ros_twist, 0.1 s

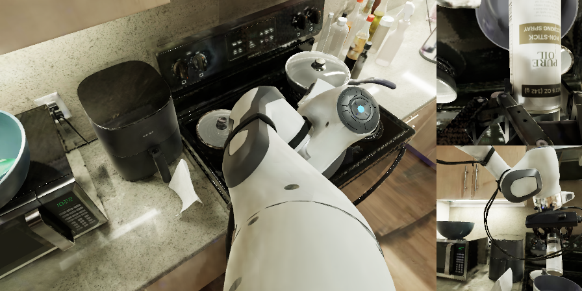R 449 -307 319, 55 -12 -83, 10 99 -8, 52. Camera 86 18 883, 55 -23 -80, -39 -92 0

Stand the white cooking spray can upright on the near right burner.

twist: {linear: {x: 0.018, y: -0.141, z: 0.003}, angular: {x: -0.03, y: -0.27, z: -0.20}}
gripper: {position: 0.012}
